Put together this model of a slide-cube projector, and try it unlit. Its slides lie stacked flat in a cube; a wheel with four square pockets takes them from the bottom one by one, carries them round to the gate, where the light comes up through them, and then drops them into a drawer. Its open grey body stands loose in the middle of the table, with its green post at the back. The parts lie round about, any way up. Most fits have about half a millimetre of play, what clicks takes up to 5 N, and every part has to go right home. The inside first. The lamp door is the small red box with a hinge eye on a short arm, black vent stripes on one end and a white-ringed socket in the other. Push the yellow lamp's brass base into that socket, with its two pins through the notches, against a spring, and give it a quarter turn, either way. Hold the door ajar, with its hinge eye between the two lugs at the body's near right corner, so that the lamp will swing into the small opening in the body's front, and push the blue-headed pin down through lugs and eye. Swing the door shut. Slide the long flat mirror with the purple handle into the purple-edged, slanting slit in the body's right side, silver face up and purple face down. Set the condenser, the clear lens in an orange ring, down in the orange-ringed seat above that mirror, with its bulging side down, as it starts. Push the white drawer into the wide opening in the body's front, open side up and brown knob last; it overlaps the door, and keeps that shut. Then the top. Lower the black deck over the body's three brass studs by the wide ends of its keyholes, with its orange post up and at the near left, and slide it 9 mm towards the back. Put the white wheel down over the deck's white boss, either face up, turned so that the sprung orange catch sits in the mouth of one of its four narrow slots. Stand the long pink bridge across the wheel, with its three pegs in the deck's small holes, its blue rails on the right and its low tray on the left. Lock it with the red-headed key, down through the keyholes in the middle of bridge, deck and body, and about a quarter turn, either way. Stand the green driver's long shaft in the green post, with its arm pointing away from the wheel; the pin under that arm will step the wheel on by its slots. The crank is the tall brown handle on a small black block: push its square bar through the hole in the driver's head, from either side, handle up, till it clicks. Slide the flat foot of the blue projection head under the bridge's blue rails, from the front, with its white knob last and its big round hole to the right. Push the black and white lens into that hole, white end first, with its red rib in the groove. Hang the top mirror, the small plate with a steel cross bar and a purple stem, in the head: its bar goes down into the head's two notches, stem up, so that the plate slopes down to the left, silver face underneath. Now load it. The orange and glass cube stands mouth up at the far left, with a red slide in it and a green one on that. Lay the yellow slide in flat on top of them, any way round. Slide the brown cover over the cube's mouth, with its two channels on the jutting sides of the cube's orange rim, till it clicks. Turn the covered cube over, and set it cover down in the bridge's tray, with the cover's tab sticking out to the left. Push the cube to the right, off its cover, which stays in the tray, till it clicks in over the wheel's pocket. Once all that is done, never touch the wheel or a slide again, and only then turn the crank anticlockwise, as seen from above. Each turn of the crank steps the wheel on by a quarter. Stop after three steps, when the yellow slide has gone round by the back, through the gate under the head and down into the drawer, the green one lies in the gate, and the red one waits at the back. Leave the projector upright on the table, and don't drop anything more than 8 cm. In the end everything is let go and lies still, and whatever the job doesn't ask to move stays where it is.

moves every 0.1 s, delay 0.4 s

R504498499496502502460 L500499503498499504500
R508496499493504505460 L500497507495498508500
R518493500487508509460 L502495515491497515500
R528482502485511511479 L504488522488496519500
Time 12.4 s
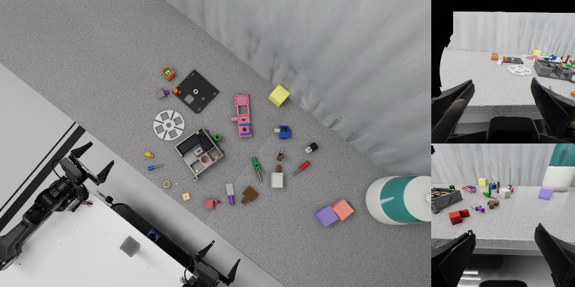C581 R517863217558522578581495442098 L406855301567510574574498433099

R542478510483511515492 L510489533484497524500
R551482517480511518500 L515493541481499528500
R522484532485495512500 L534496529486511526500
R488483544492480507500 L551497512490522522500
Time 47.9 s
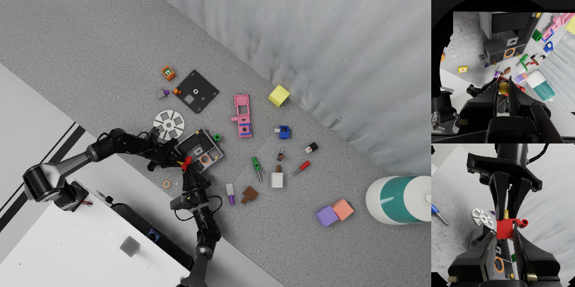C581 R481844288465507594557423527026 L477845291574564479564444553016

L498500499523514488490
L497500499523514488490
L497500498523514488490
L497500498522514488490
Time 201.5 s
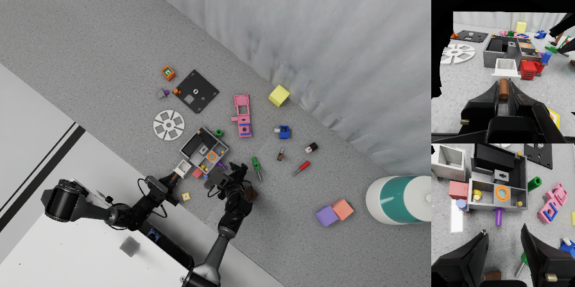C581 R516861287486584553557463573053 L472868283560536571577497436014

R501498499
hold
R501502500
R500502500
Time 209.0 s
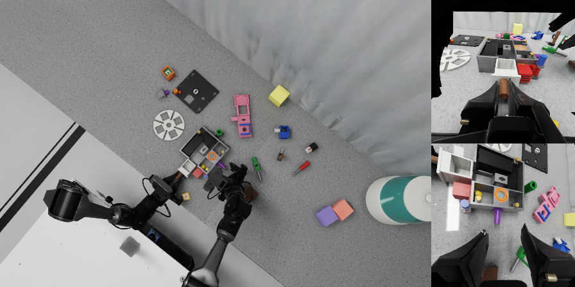C581 R516858286488583555555460573053 L475868284560535572576500436014

hold
hold
hold
hold
hold
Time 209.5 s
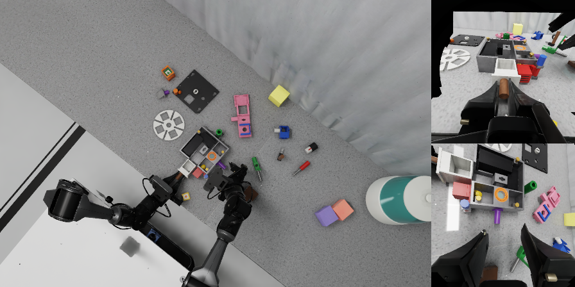C581 R516858286488583555555460573053 L475868283560535571576500435014

L501501501
L502502502
L502501502
L503501501
L502500502
L500500503
L499503504
L500504503
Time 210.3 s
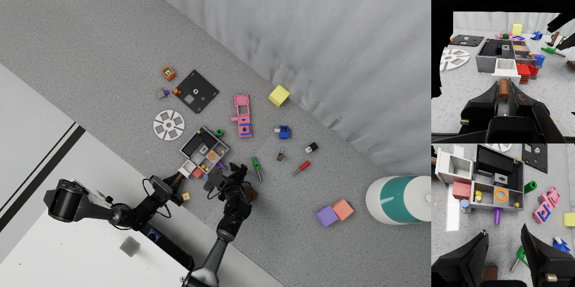C581 R516858286488583555555460573053 L476867283561535571576499435014

L500503503
L501503502
L502503503
L502502504
L503502505
L504502505
L504502504
L503502503
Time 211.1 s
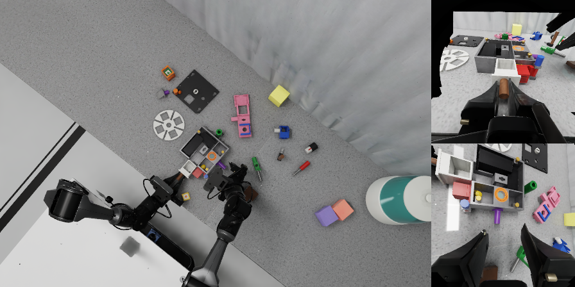C581 R516858286488583555555460573053 L476867283560535572576500435014

L503502502
L502503502
L502503502
L502502501
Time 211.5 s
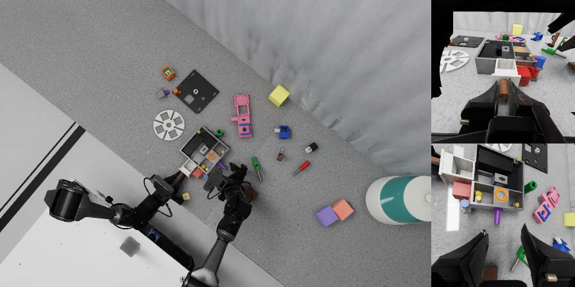C581 R516858286488583555555460573053 L476867284560535572576500436014

hold
hold
hold
hold
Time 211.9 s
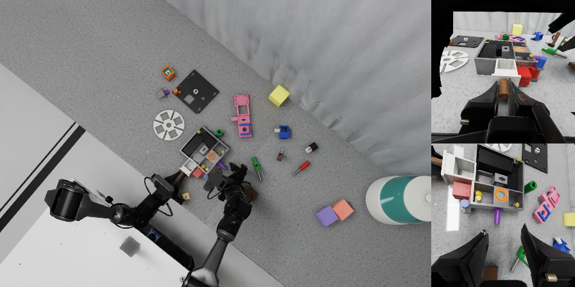C581 R516858286488583555555460573053 L477868285561535572576500435014

L504500504
L507500509
L510500512
L510500512
L508500509
L506500507
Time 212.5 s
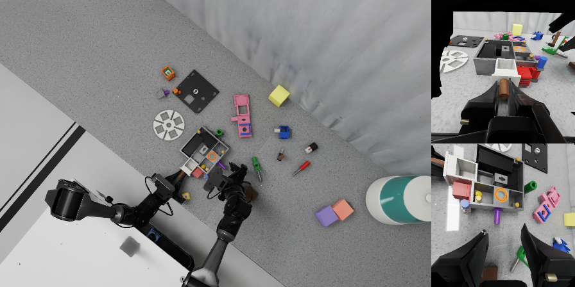C581 R516858286488583555555460573053 L478868286561535571576500435014

L505500506
L505500506
L504500504
L504500504
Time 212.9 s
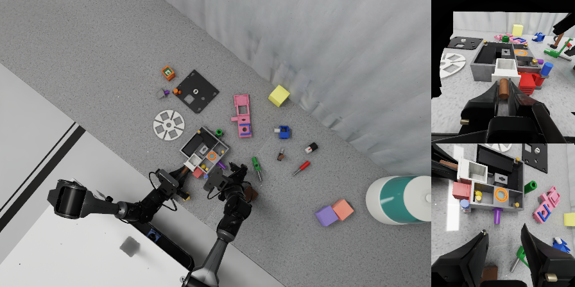C581 R516858286488583555555460573053 L481868289561535571576500435014

L504500504
L503500503
L503500503
hold
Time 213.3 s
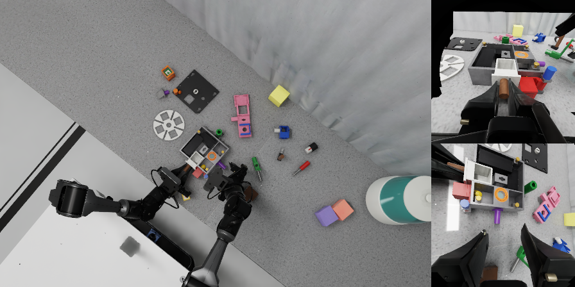C581 R516858286488583555555460573053 L482868291561535571576500435014

hold
hold
hold
L500500500500501500514
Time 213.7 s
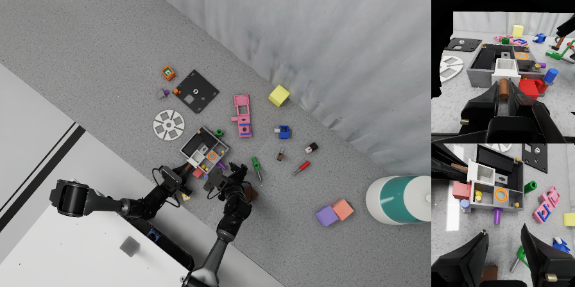C581 R516858286488583555555460573053 L483868292561535571576500435014

L500500499500501500510
L500500498500501500508
L498499499
L498499499
L498499500
L498499499
L498499499
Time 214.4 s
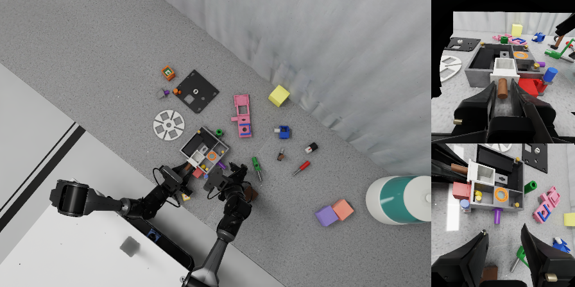C581 R516858286488583555555460573053 L484868292561535571575500434024

L498499500
L498499500
L498499500
L498499500
L498499501
L499499501
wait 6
R499500498499502505500 L498491497500500500513
R499501496499504509500 L496482495500500500513
R497500492499508516500 L500471504498503495507
R496500490500511522500 L506464512496507491500
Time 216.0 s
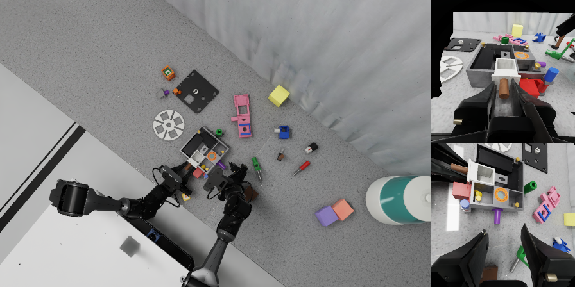C581 R516858286488583555555460573053 L483868292561535571576501434024

R494501487500514529500 L509469532492515490500
R492501485501516533500 L507476549489520491500
R491499486503515531500 L502490560487517499500
R490497487504513528500 L498500562486512507500
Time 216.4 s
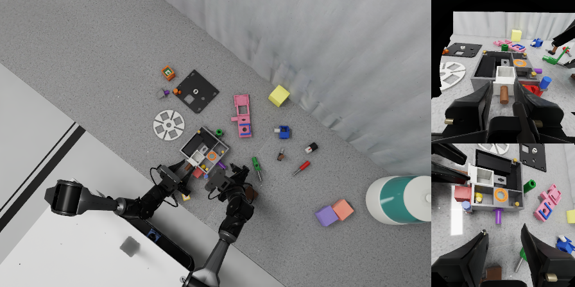C581 R516857284482581556564467569053 L483859293564532569574496433036

R490496491503509523500 L503500564487509512500
R491495493503507519500 L510493565488508512500
R490495496502503513500 L512496567490509514500
R490496497502501510500 L509502568491510517500
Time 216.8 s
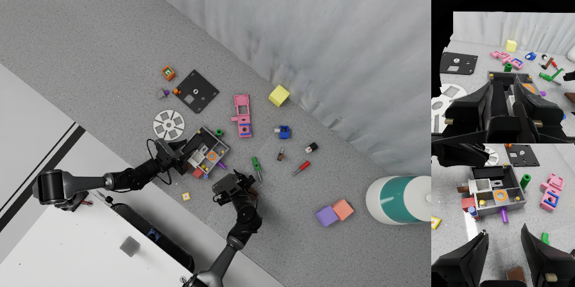C581 R516858280471573562583487554053 L483854313576537554562485423036

R490497498501499507500 L505512567492509521500
R491497498501498506500 L503518564493507523500
R491497499501498506500 L499521554494502520500
R492497499501498505500 L495521544494499517500
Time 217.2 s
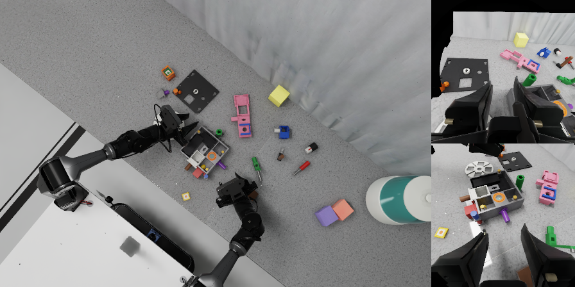C581 R516858279468568566588495547053 L487853336573553543556489418036

R493498499500498504500 L500517525495498509500
R495499499500498503500 L506512511495498502500
R497500499 L508500501496499497500
L508491496496499495500
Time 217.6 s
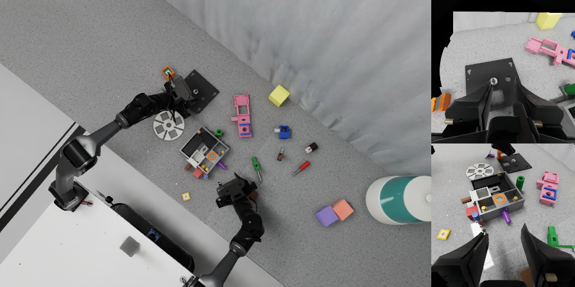C581 R515857279466566567588498547053 L485864358557573538552503415036

L507483495497499494500
L507481495497499494500
L507481495497499494500
L506482495497499494500
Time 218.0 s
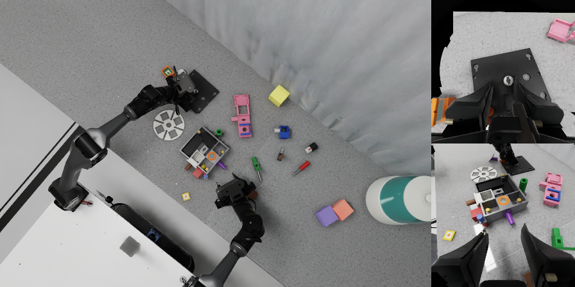C581 R514857278464565566588500548053 L485872362551578536552505415036

L505486495497499494500
L504489496498499496500
L502491497
L501496499
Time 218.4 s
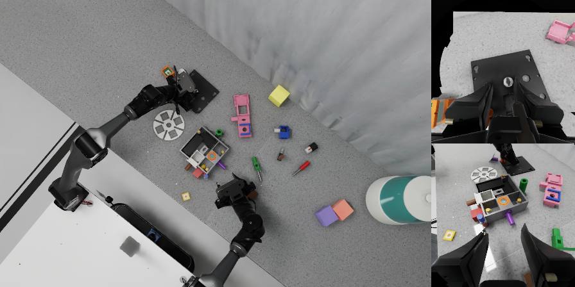C581 R514857278464565566588500548053 L486870362553577536553504415036

hold
hold
hold
L503504501
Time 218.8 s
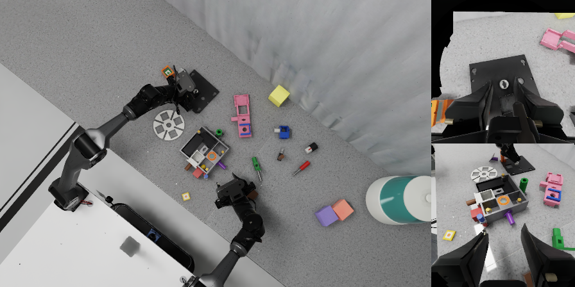C581 R514857278464565566588500548053 L487867361555576535553501415036

L506508502
L508512503
L508517503
L508517502
L508515502
L507511501
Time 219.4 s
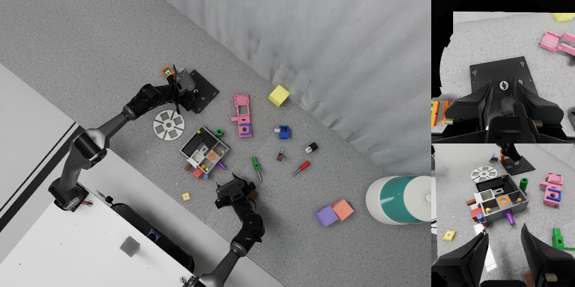C581 R514857278464565566588500548053 L488867362555575536554500416036

L506508501
L505506500
L505504500
L505504499
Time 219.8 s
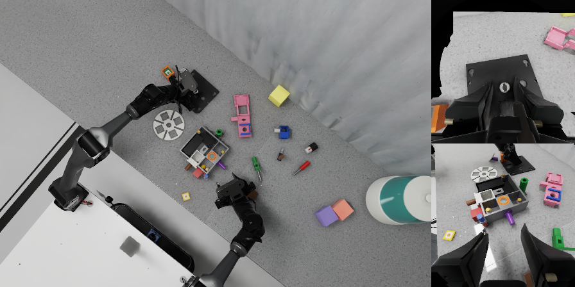C581 R514857278464565566588500548053 L489872363554576535554500416036

L504503499
L504504499
L503503499
L502503500
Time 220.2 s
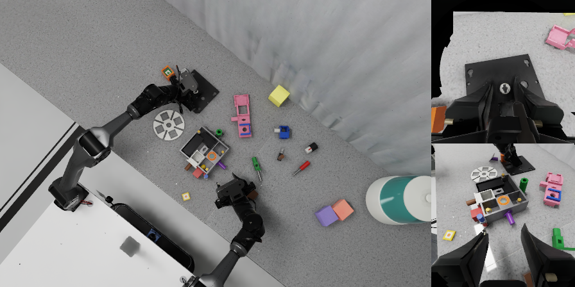C581 R514857278464565566588500548053 L489872363554576535554500416036

hold
hold
hold
hold
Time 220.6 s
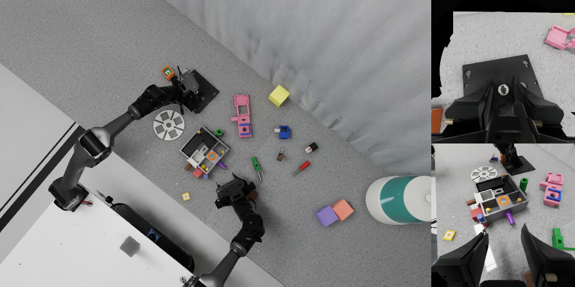C581 R514857278464565566588500548053 L490873363555576535554500416036

L499499500500500499464
L499499500500500499464
L499500500500500500479
L498500500500500500484
L498500500500500500484
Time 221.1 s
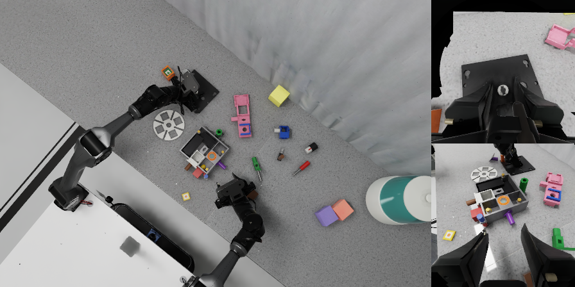C581 R514857278464565566588500548053 L490873363555576535554500416022

L498501500500500500484
hold
hold
hold
hold
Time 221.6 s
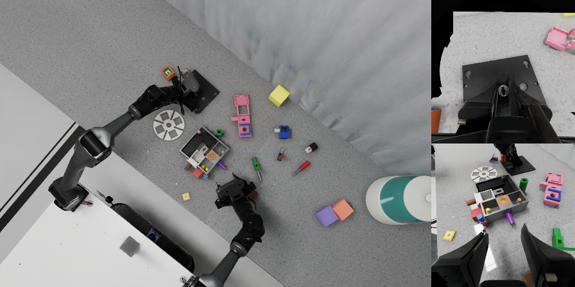C581 R514857278464565566588500548053 L490873363556575536554500416018

hold
L499490498
L498480497
L500467480499500501490
L504454466499500501490
L509448448500499501490
L512452434
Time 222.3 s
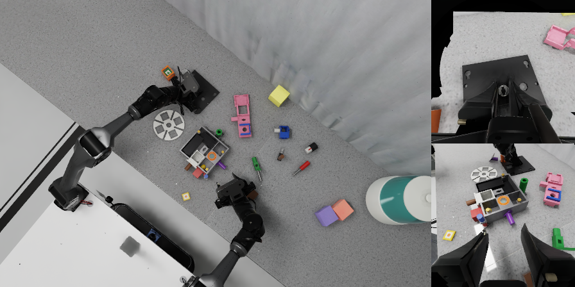C581 R514857278464565566588500548053 L490873362555576534553500415018

L512463426500499501490
L511474424
L510486424501498501490
L510493425502497500490
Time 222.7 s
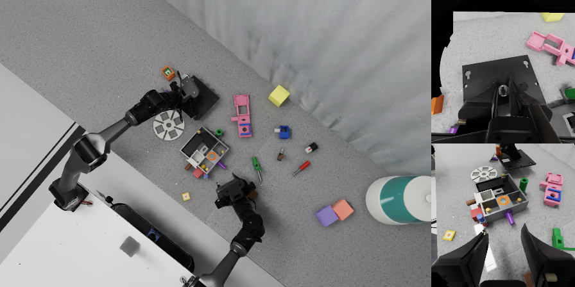C581 R514857278464565566588500548053 L491859348554577534554499416018

L509503433503497499490
L510510442504498497490
L508517466504499497490
L506521484504500498490
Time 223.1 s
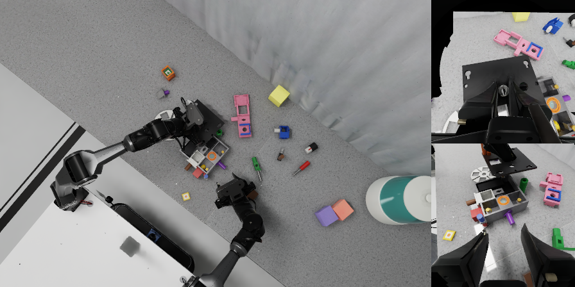C581 R514857278464565566588500548053 L494852321553578533555499417018

L504515498504500499490
L503507504504500500490
L503501506504500500490
L503500505504501500490
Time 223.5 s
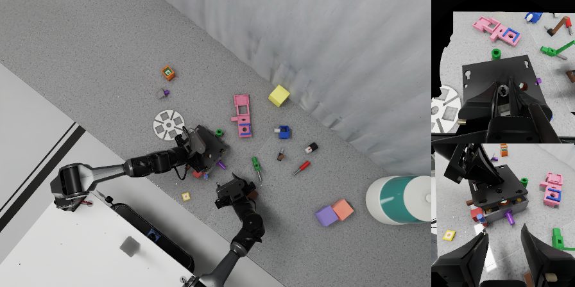C581 R514857278464565566588500548053 L496857304554577534556498417018

L503500505504501501490
L502500506504501501490
L502501505504500501490
L502501503
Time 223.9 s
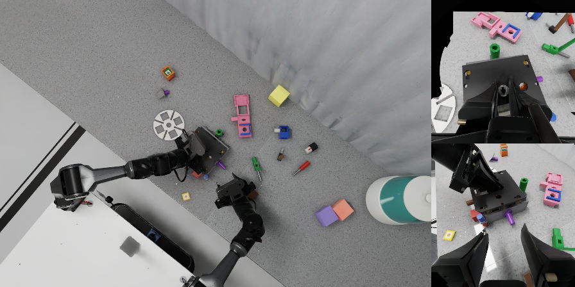C581 R514857278464565566588500548053 L496859305554576535557497418018

L502501502
L502501499
L502500498
hold
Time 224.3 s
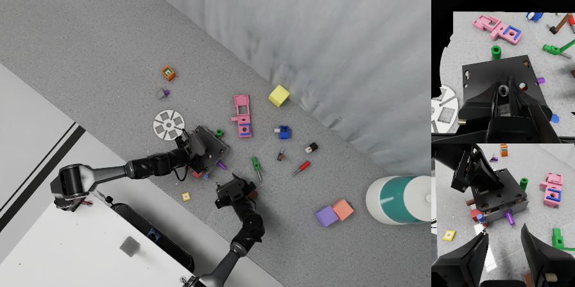C581 R514857278464565566588500548053 L496858306554575538557501418018

hold
hold
hold
hold
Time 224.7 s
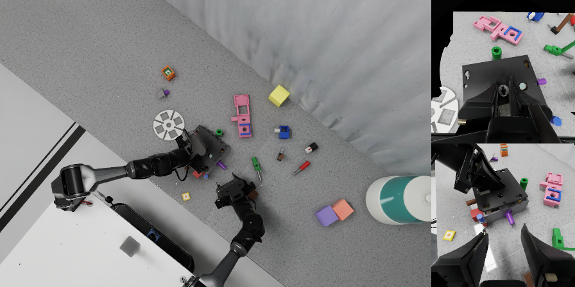C581 R514857278464565566588500548053 L497859306554575538557501418018

L499501498
L500501496499501500490
L499502496
L499503497
L499503497
L499503497
L499503498
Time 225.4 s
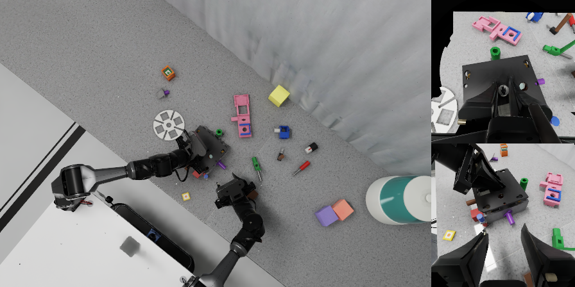C581 R514857278464565566588500548053 L497858305554575538557501418018

L499503498
L499503498
L499502498
hold
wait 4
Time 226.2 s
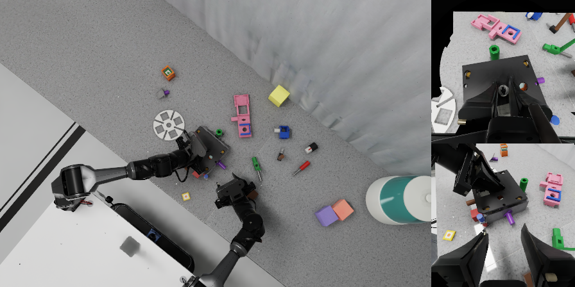C581 R514857278464565566588500548053 L497859305554576537557500418018

L499500500
L499501500
L500502500
L500503500
L500505500
L500506501
L500507501
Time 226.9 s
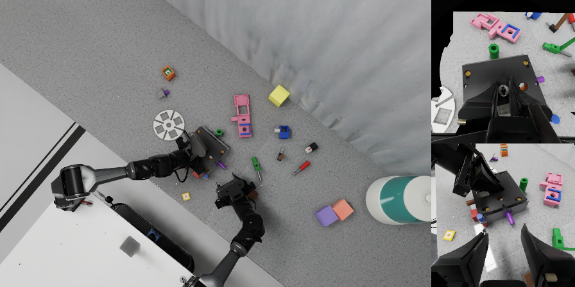C581 R514857278464565566588500548053 L497860305554575537556500417018

L500508500
L500508500
L500508500
L500508500
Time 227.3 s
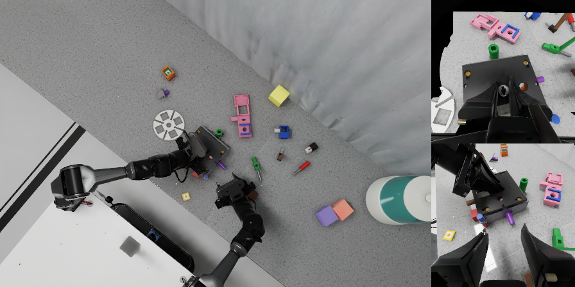C581 R514857278464565566588500548053 L497860305555575537556500417018

L500508500
L500507500
L500508500
L500507500
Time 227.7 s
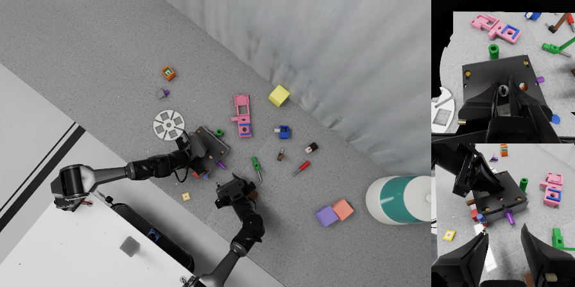C581 R514857278464565566588500548053 L497860305555575537556500417018

L500507500
L500506500
L500506500
L500506500
L500506500
L500505500
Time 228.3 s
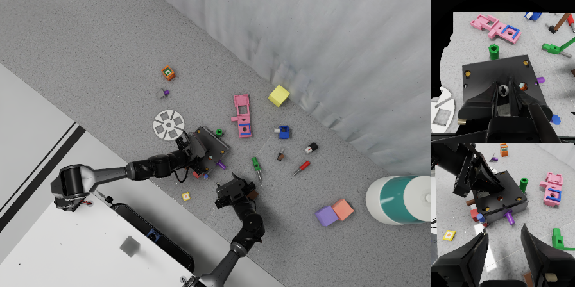C581 R514857278464565566588500548053 L497860305555574537556500417018

L500505500
hold
L499498500
L499498500
L499498500
L499499500
hold
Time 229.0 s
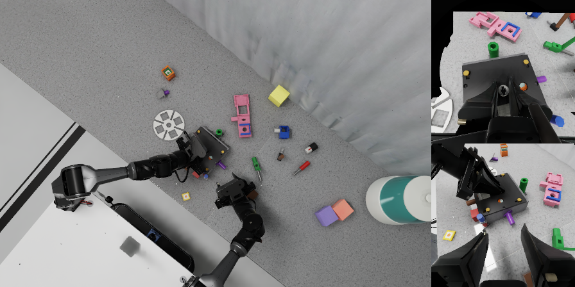C581 R514857278464565566588500548053 L497862305555575537556500417018

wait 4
L499499501
L500499503
L501499503
L501499504
L502499505
L503498506
L503498506
L503499506
L504498506
L504498507
L504498507
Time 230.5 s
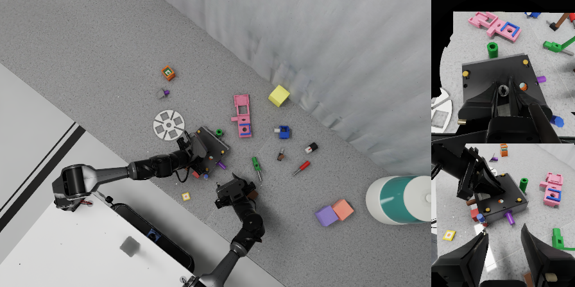C581 R514857278464565566588500548053 L497862305554575537556500417018

L504498507
L504498507
L504498507
L504499507
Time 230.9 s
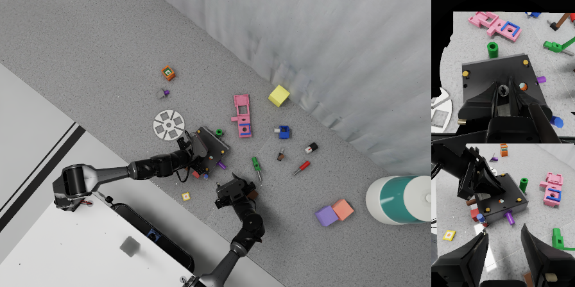C581 R514857278464565566588500548053 L497862305554576536556500417018

L504498506
L504498505
L504498505
L504499505
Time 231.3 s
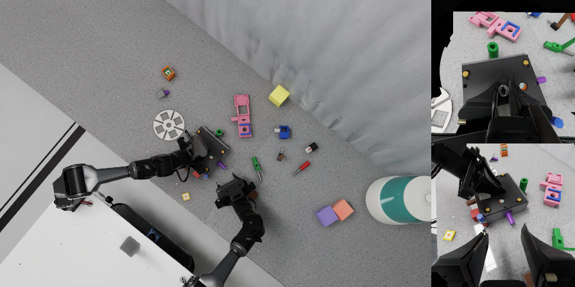C581 R514857278464565566588500548053 L497862305554576536556500417018

L504498505
L504498505
L504499505
L504498505
L504498505
L504498505
L503498505
L502499504
L501499503
L500499502
L499499502
L498499501
L497499500500501499490
L496499500
L497499500
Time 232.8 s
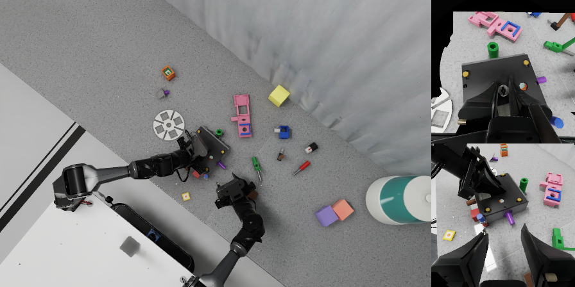C581 R514857278464565566588500548053 L497862305554576536556500417018

L497499501
L498499502
L498499503
L499499504
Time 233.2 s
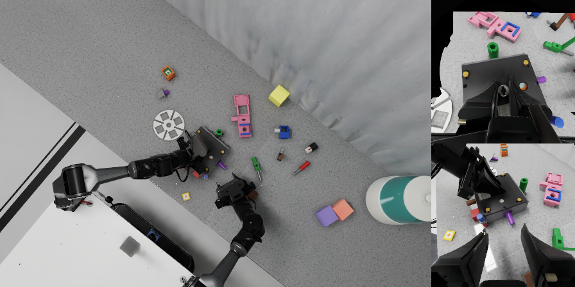C581 R514857278464565566588500548053 L497862305554576536555500417018

L500499504
L501499505
L502499506
L502499507
